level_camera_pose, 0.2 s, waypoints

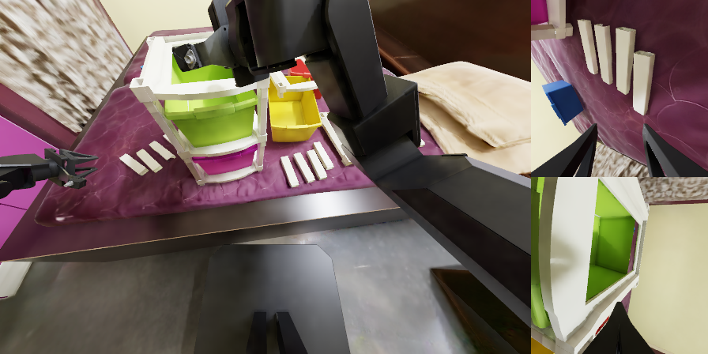R -75 131 355, -52 41 75, -22 -91 35, 0. L -614 433 307, 21 69 69, -44 70 -56, 44. Base. Camera 590, 0 87 50, 100 0 0
R481533339448541575478409535000 L346608327521569569456570444044 B500500500

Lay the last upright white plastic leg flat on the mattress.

R481531338447539575480408534000 L345605326521569569456570443044
